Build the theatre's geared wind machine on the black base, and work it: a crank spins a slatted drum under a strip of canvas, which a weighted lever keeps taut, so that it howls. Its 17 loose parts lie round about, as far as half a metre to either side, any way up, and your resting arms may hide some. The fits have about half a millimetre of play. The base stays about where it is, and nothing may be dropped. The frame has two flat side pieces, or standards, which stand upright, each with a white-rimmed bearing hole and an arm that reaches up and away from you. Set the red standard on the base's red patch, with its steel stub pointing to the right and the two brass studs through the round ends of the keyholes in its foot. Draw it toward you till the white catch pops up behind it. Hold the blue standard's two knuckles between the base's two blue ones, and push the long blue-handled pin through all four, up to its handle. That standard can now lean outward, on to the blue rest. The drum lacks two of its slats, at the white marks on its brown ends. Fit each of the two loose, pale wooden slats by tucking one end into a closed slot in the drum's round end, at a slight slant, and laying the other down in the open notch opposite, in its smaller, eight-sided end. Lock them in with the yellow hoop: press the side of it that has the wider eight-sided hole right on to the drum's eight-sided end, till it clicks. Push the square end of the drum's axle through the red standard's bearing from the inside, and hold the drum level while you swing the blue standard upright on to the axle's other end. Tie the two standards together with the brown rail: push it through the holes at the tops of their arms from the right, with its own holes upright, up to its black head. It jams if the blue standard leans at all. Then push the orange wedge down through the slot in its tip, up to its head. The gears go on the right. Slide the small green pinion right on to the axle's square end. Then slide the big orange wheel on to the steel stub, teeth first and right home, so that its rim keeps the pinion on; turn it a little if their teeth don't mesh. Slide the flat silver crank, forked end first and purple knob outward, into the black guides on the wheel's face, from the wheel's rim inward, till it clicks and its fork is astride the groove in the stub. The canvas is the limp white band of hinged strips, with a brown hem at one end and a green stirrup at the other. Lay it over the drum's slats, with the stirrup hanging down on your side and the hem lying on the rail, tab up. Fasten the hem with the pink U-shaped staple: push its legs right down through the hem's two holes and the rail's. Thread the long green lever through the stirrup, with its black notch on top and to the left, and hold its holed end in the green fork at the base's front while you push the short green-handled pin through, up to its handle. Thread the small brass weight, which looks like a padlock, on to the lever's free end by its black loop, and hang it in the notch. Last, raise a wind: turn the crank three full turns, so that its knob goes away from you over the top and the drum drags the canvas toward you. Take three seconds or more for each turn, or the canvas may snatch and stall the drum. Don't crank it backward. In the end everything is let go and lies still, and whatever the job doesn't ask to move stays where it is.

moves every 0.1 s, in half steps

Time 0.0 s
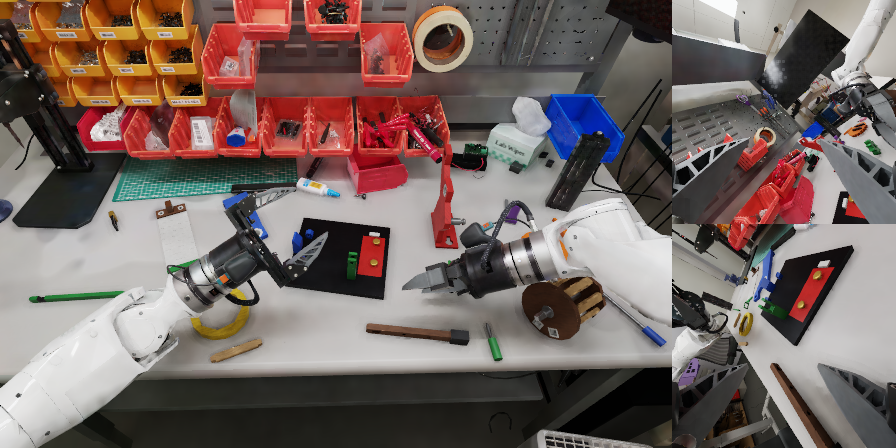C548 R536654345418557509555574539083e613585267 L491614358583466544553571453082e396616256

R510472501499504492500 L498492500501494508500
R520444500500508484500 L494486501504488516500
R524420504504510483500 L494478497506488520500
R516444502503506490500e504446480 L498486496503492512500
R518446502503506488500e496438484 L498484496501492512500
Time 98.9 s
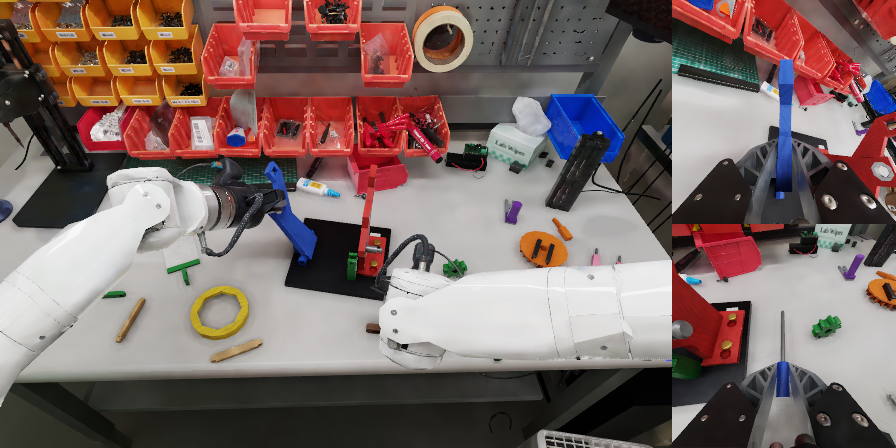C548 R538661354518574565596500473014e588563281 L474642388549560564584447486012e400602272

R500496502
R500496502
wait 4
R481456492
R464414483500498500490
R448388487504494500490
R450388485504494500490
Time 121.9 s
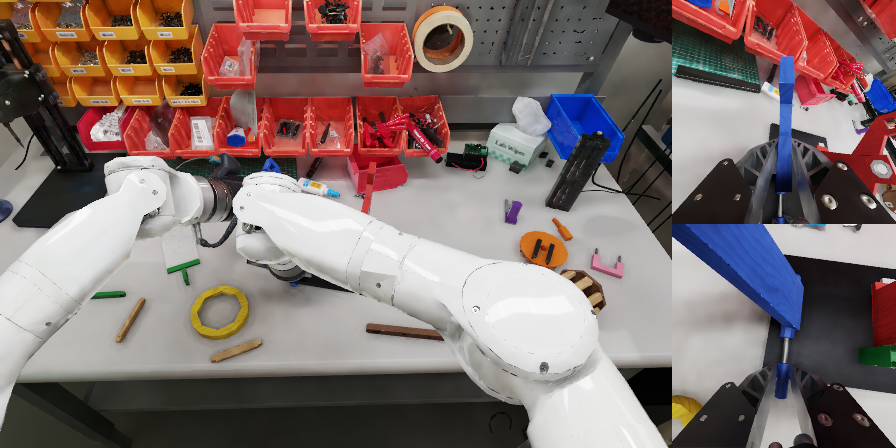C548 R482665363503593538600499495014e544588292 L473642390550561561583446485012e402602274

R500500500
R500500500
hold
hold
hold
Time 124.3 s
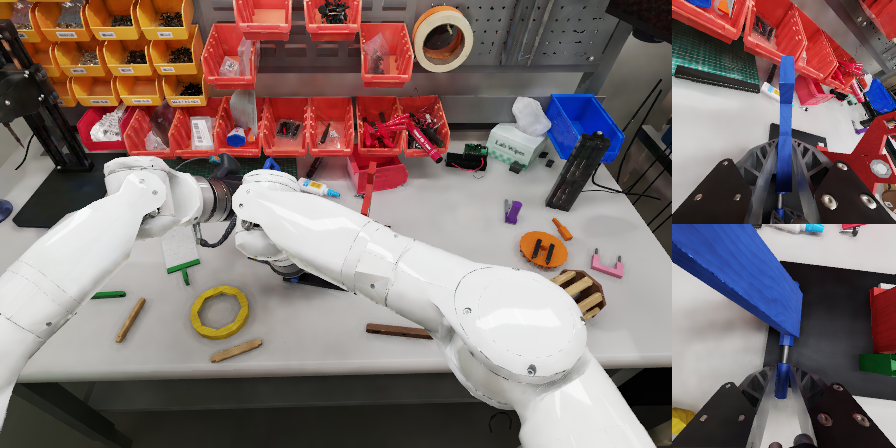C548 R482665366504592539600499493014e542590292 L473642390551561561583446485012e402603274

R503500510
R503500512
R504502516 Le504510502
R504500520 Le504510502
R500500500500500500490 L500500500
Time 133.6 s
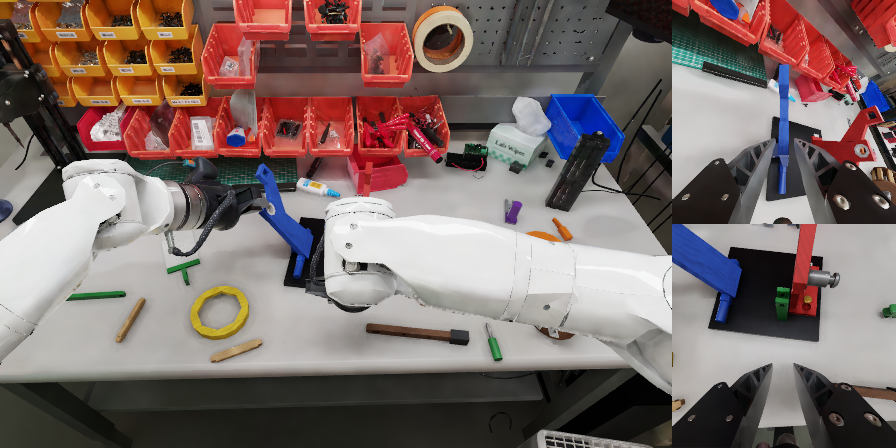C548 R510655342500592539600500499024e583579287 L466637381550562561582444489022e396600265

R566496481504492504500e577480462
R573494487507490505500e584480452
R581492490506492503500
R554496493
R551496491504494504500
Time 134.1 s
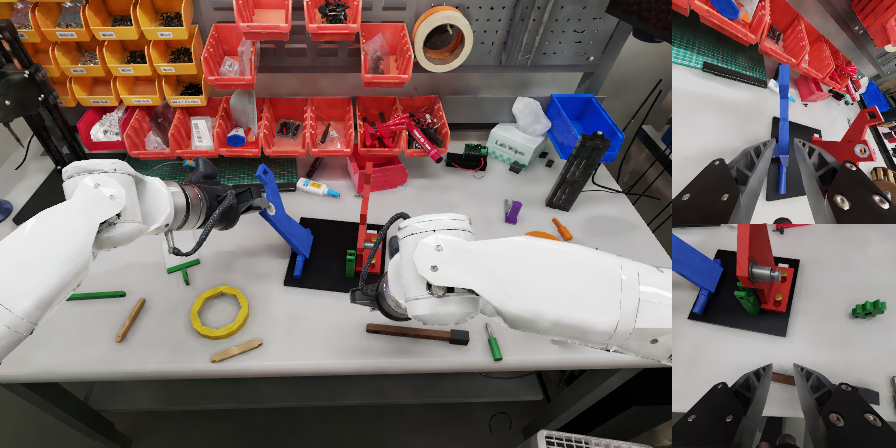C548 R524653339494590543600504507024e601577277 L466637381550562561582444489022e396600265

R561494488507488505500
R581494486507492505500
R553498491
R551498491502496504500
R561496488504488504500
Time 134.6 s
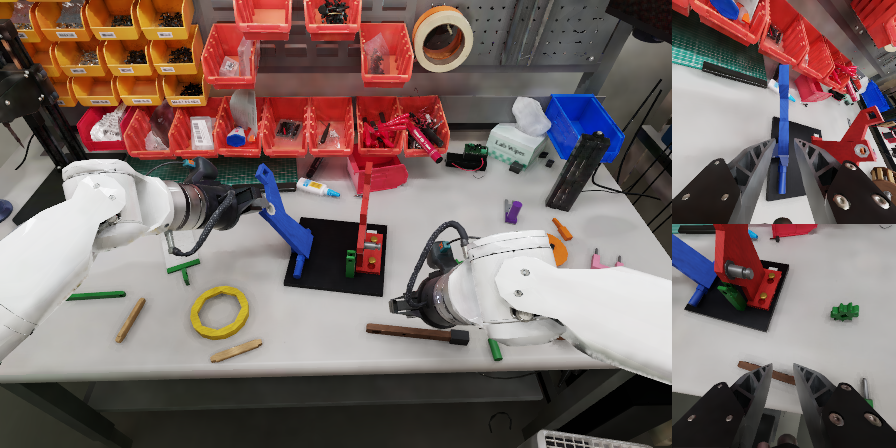C548 R538651336486588546598506517024e615579263 L466637381550562561582444489022e396600265

R579494488506492503500
R553496489504496504500
R551496489504496504500
R561496486506492503500
R577494486507492505500
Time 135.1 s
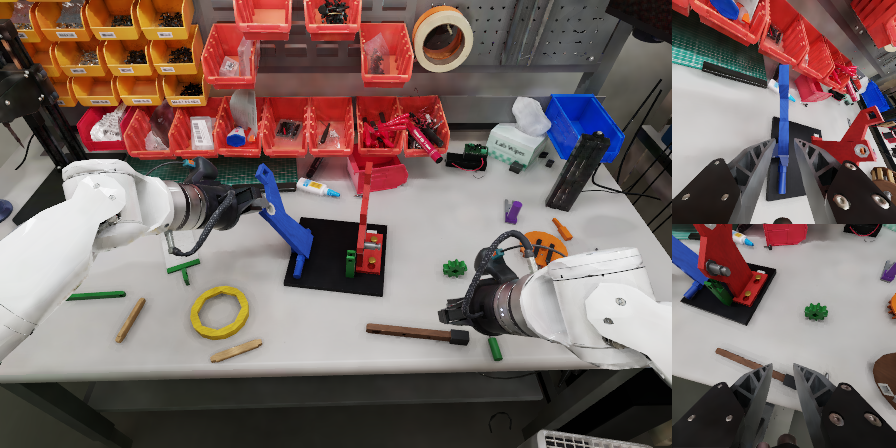C548 R554650334480584550596508526024e625584245 L466637381550562561582444489022e396600265

R551496491505496506500
R553496491504498504500
R559496486504490504500
R575494487507492505500
R553498491504498504500
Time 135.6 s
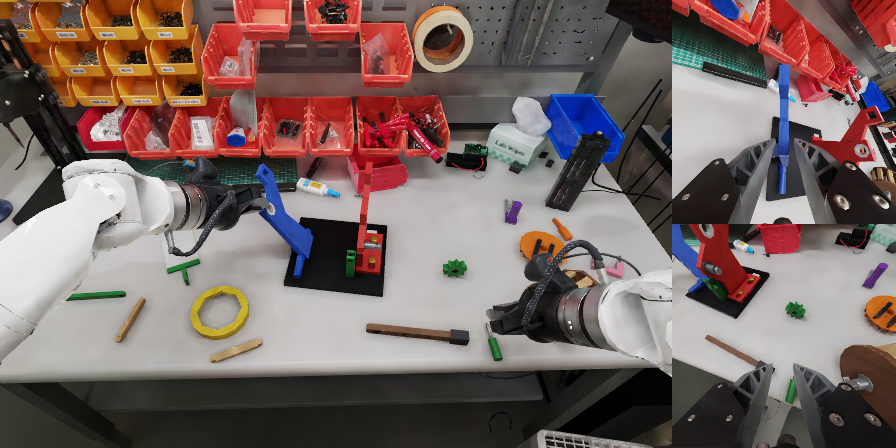C548 R568648331474581552594509533024e629589227 L466637381550562561582444489022e396600265

R553498489504498504500
R559496486507492505500
R579496486507494505500
R553498491
R553498491504496504500
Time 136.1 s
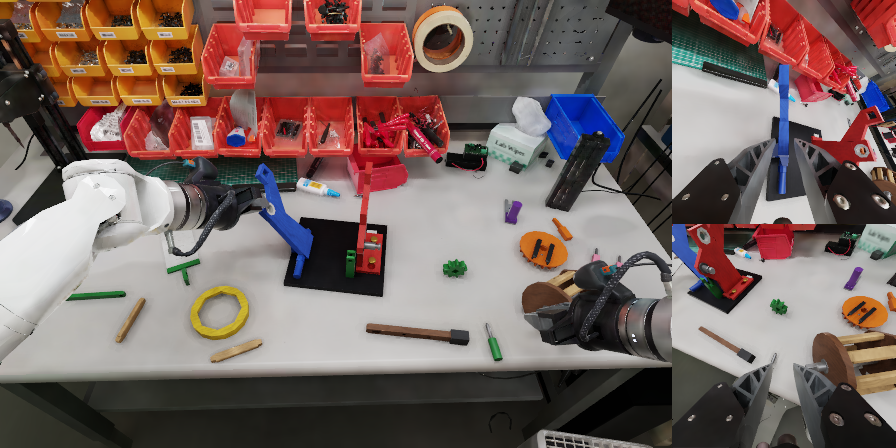C548 R581646329467577554591510540024e629592215 L466637381550562561582444489022e396600265

R559494488508490503500
R575496489508494503500
R551498491504496504500
R543498492504498502500
R537498492504496502500
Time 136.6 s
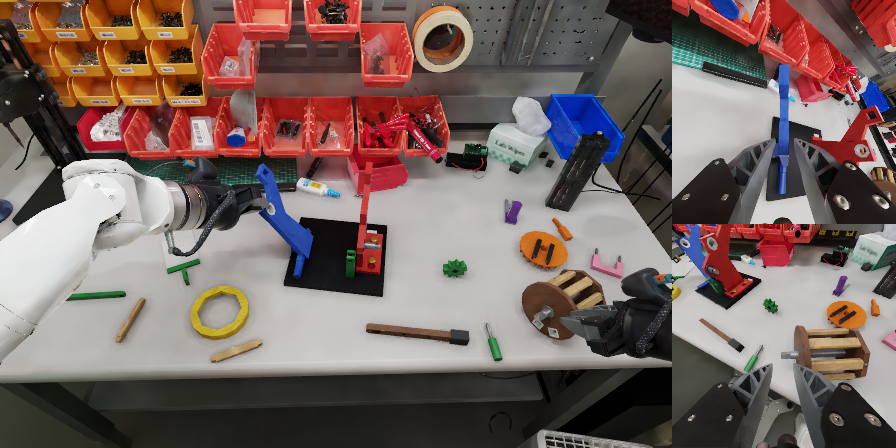C548 R594644327462573557588510546024e628594207 L466637381550562561582444489022e396600265

R537500492504496502500
R529500493
R523500494502498502500
R518500496
R518502496500498502500
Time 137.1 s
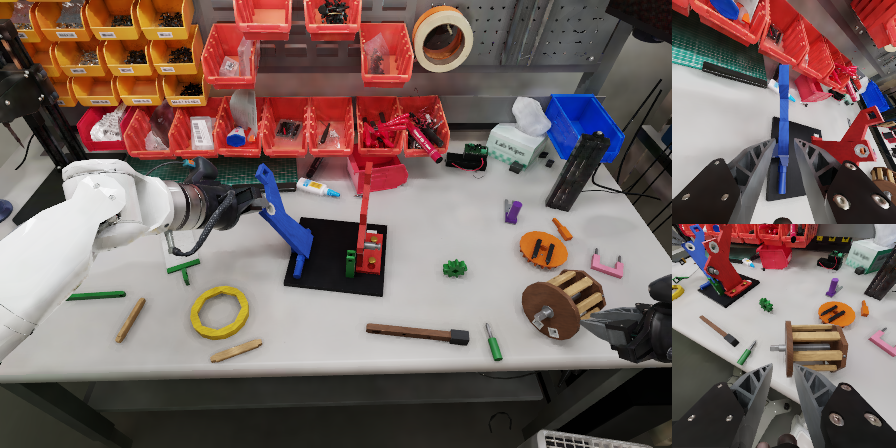C548 R600644325460571557587510549024e628594205 L466637381550562561582444489022e396600265

R514500497
R516502496502498500500
R514500497
R510502497
R504502498
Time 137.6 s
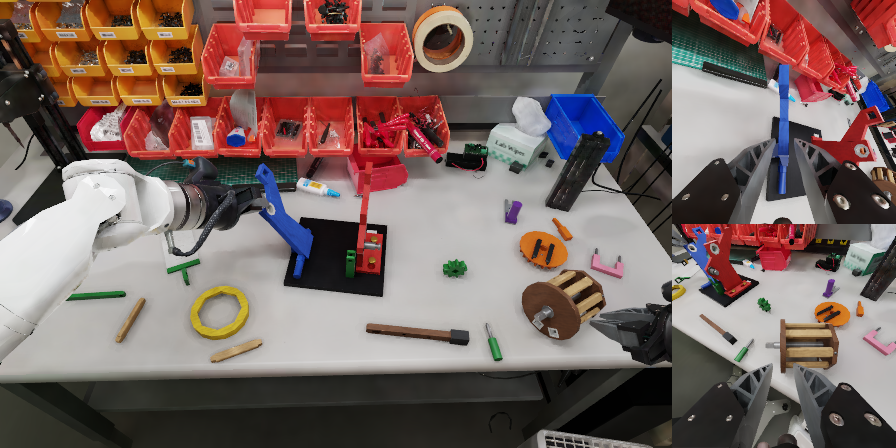C548 R604643325459570558586509550024e627594205 L466637381550562561582444489022e396600265

hold
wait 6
R493518511
R486534519
R480542520
R480536520
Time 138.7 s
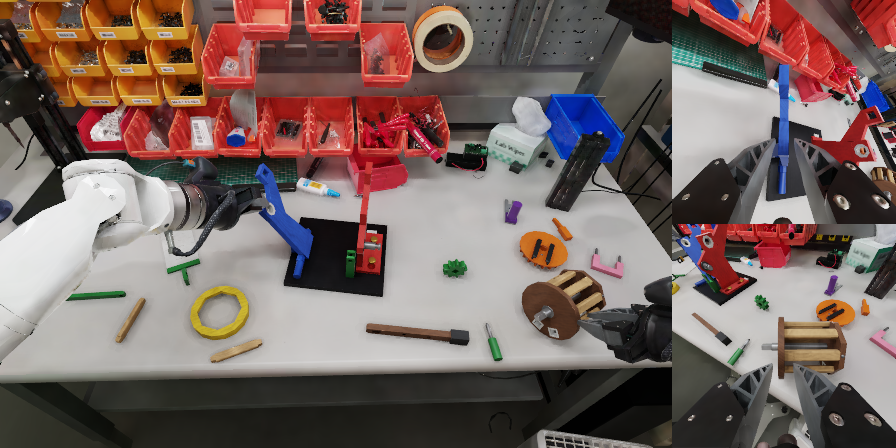C548 R602649328459570558586509550024e628594207 L466637381550562561582444489022e396600265

R483530516
R483526514
R491516507498498502477
R494506503498498502477
R498502500500500500490
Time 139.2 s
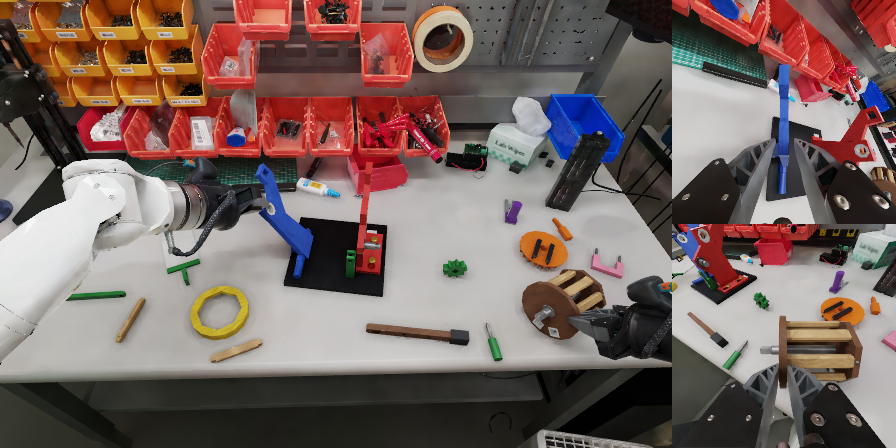C548 R600652331458570558586510550009e629593210 L466637381550562561582444489022e396600265

R498504500500500500493
R498504498500500500492
R498504498498500500492
R500490496
R501476494
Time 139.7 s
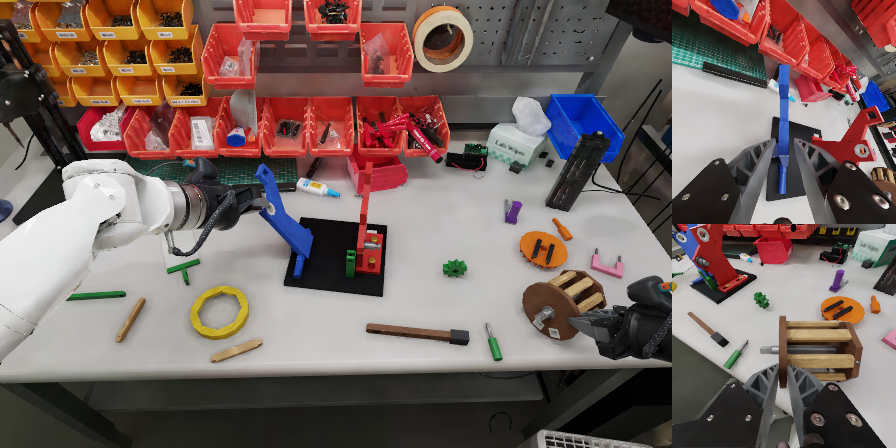C548 R600652330458571557586511550009e629593210 L466637381550562561582444489022e396600265

R509460487
R517446484
R515462492
R506480503
R500492504
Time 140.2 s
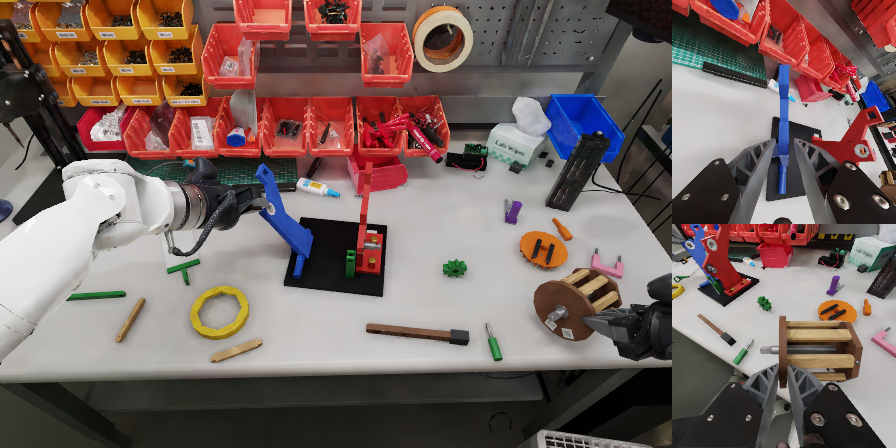C548 R601646327458571557586511550009e628594207 L466637381550562561582444489022e396600265

R500492504
R500492504
R500492504
R500492502
R500496502
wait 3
R488490503510492495492 L486480481500500500509
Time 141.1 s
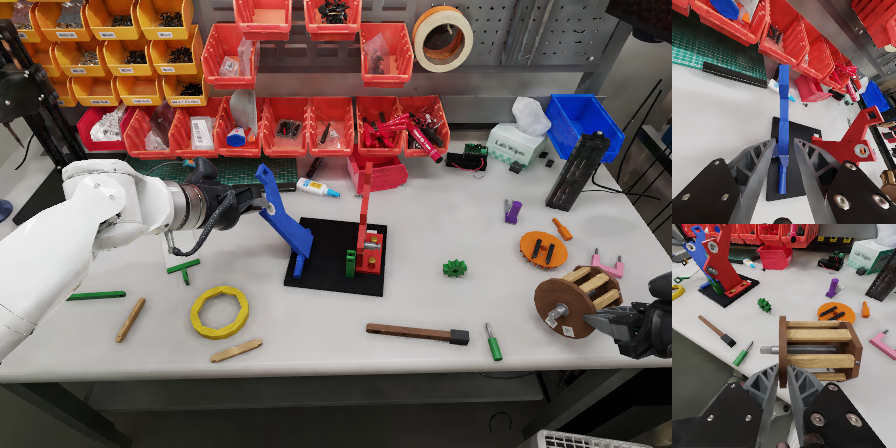C548 R601645328458570558585509551009e628594207 L466637380550562560582444489023e395599264

R477480506517484488492 L470462463500500500509
R474480503515484488492 L468458463502500500505
R474480505515484488492 L470460463
R472480505517482488492 L470458457
R472480505515482488492 L470458463
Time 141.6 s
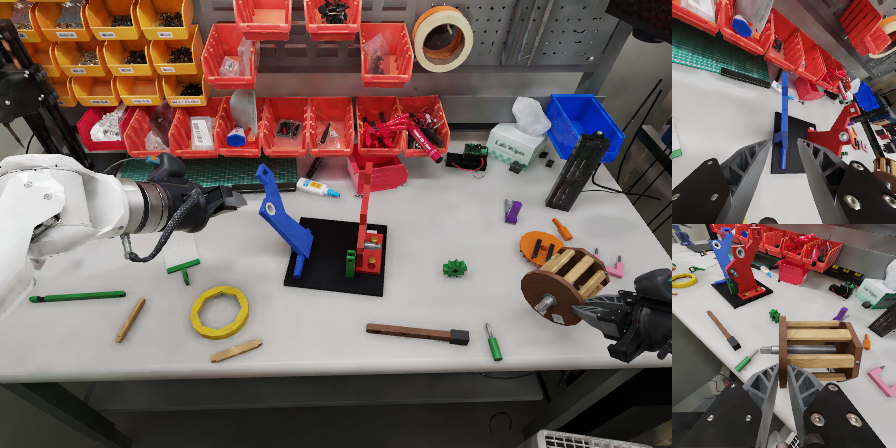C548 R595639329456566561577492563009e628594206 L458626371550561561582444489030e391593254

R474480505515484488492 L470462461500502502500
R471478507519482486492 L469460455
R472482505515484488492 L470462465
R472480505517484486492 L476472456501508510500
R467474507521480484492 L476476442500514516500
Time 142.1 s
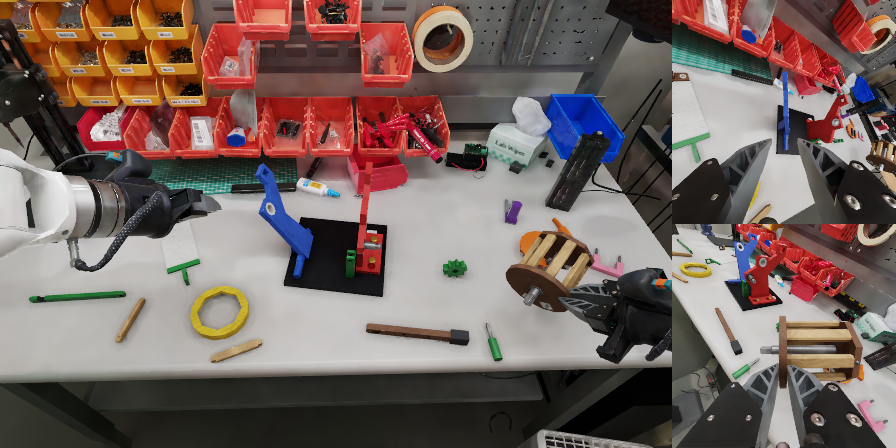C548 R588634331454561565564473572009e628594205 L450618359550564558584448485030e388588244

R474480505515486488492 L482480460501508510500
R474482505515486488492 L488490457501512514500
R469478509521482484492 L488498437500522524500
R477482506515488488492 L492494457502516518500
R473488507515488488492 L489496455500518518500
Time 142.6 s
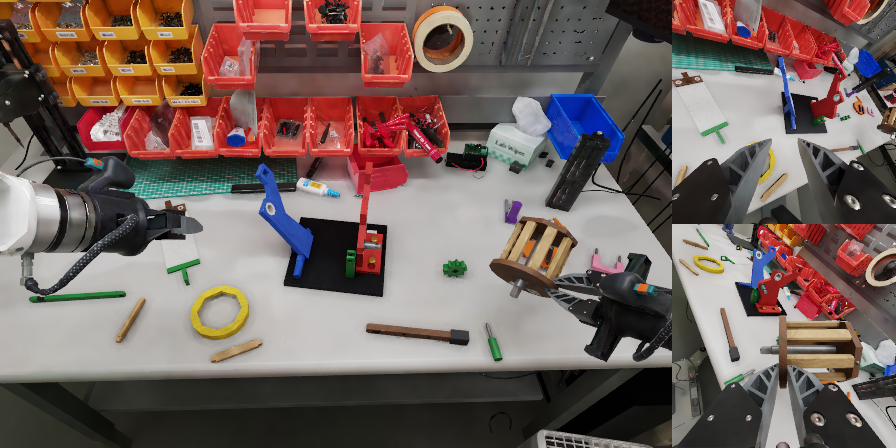C548 R581629333452557567551455574009e628594205 L447617347547570553588460474030e388582236

R463488510522482482492 L488498439500524522500
R470494503515486486492 L489496451500518520500e524402455
R466504503515488486492 L491506451498520520500e525430465
R459504508522484482492 L490510437498526524500
R444506506522480480492 L502520440499528526500
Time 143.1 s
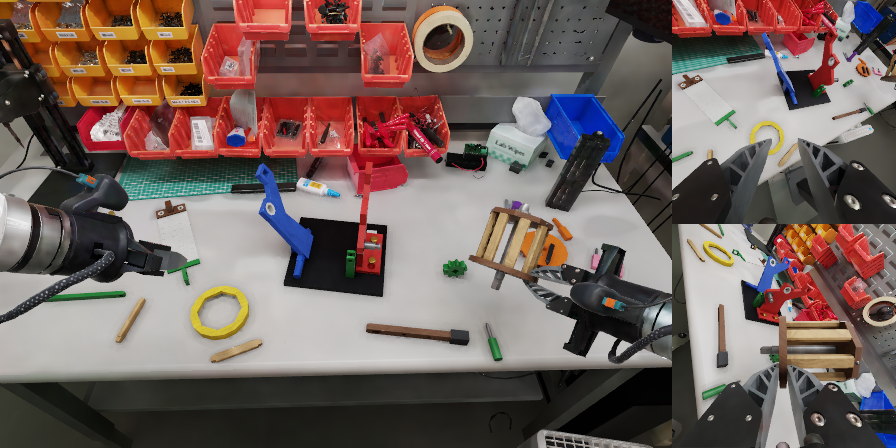C548 R573627335451550571533435568009e628594206 L444617333542579544587478455030e392563226

R446508507522480480492 L517532450496530524500e513468493
R444508508524480480492 L534546462496532522500e512470515
R448508507524482480492 L540552474496532522500
R464508504513488487493 L530536483497520512500
R464508504513488487492 L527540487497520510500e515472525
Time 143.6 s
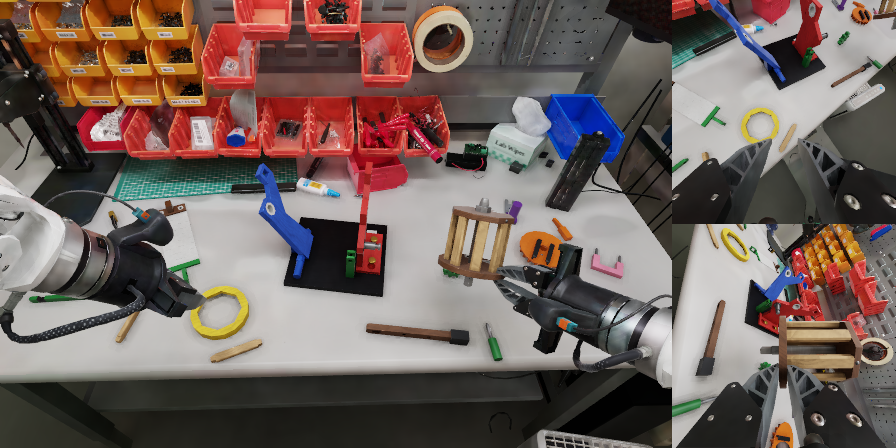C548 R562627338449544574511418557009e628593209 L451627326537587533576491436030e394559230

R457506508522486480492 L525556489498528516500e522458538
R464508502513490487492 L515544486495520513500
R464508502513490489492 L509544491495520511500
R461504508520488482492 L506560497496528517500e525464548
R462508502513490487492 L506546495495520511500e530458535
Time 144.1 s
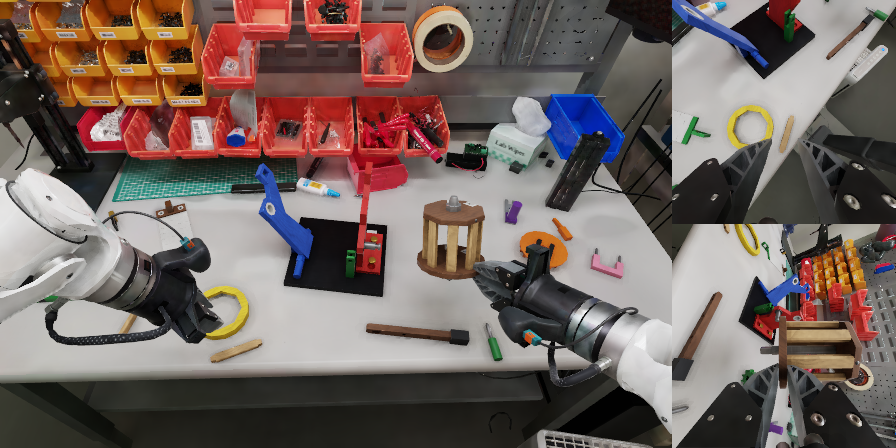C548 R554627340448539576494410542009e629593213 L454640325532592522561498421030e399551239

R462508504515490486492 L497548494495520513500
R459504508522488482492 L500562498495528515500
R464508502513490487492 L504548496495520509500
R464508502513490487492 L504546498495520509500
R459504508522490480492 L502560500495528513500e528490560
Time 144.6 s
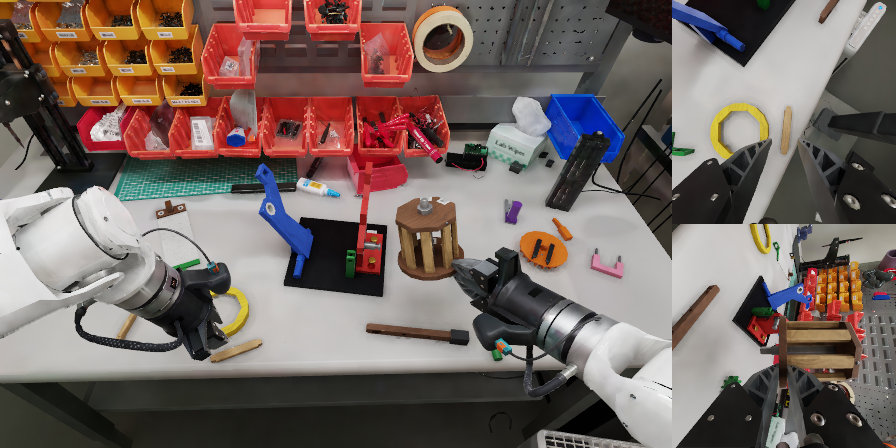C548 R546626342448534578477406526009e629592219 L455653324526596513543501410030e403548249

R462506504515492486492 L502548496495520509500
R460508502515490486492 L500518498498506504500
R457504508524490480492
R444506508526488475492
R440506506526488475492
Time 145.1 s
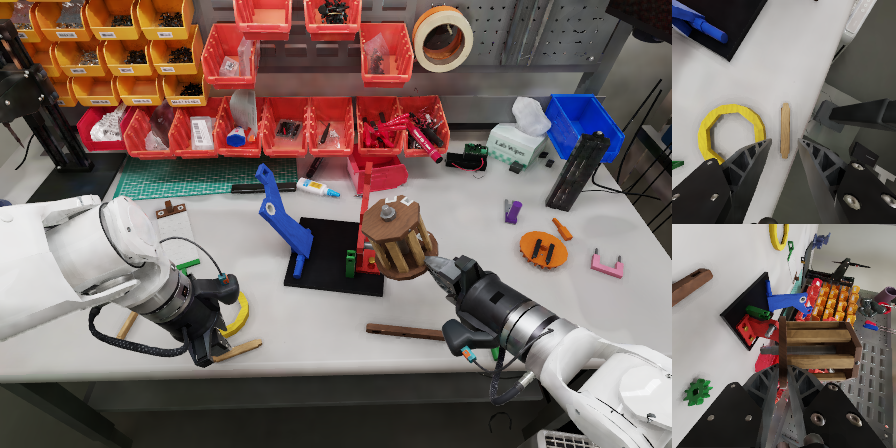C548 R536626345447527580459409504009e629592229 L455657324524597511538501407030e405547254

R442506506526488475492
R440506506526488475492
R444506508526490475492
R444506508526490475492
R444508508526490475492
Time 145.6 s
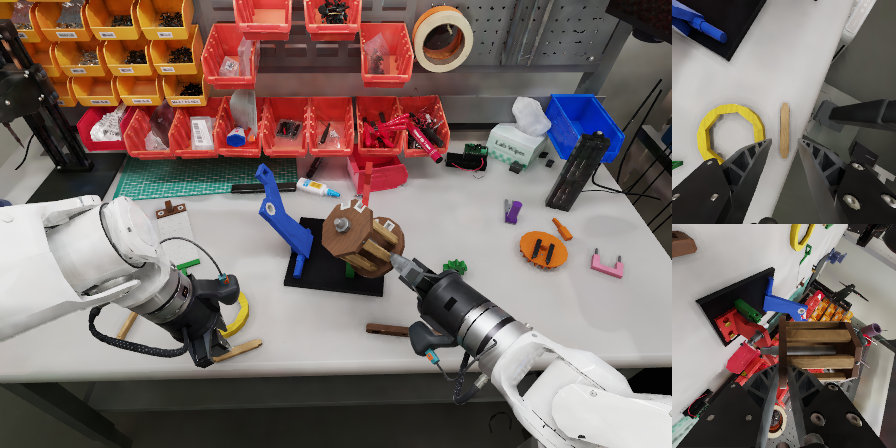C548 R523626348446519582440423478009e626593243 L455657324524597510538501407030e405547254

R444506508528492475492
R444506508528492475492
R442506508528492475492
R445506510528494475492
R442502508528494475492
